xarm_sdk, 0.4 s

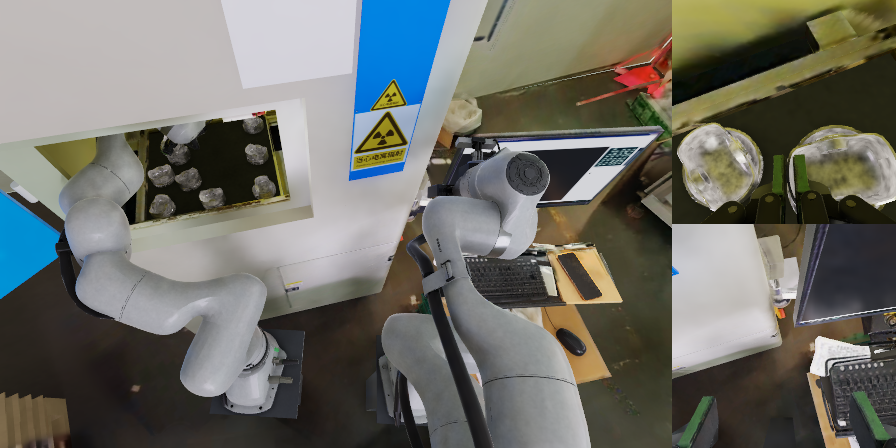R 349 -279 626, 46 1 -89, 3 -100 0, 86. L 631 608 404, 2 64 -77, 100 -6 -2, 5. Camera -154 7 1365, 48 0 -88, 5 -100 2
right.set_servo_cartesian([348.8, -278.9, 625.9, -179.8, -27.6, 1.4])
right.set_gripper_position(850)
left.set_servo_cartesian([630.6, 608.3, 404.0, -178.4, -40.0, 85.7])
left.set_gripper_position(48)

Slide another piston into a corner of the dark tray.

left.set_servo_cartesian([701.4, 676.9, 398.5, -177.8, -39.5, 90.6])
left.set_gripper_position(0)
